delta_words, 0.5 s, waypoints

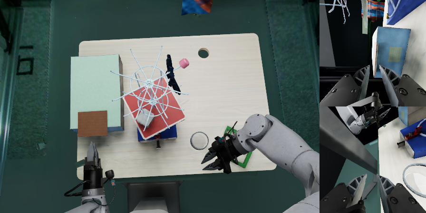R 161 1045 32, -67 62 -41, -7 50 86, 24. L -252 1045 104, -10 6 99, 6 100 -5, 24. Camera 1163, 0 97 23, 100 0 0

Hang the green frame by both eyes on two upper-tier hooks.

R right 45 down 1 away 11 tipaway 9 ccw 13 tipright 1 close 1 L right 7 down 6 away 1 tipaway 3 cw 3 tipleft 4 close 1
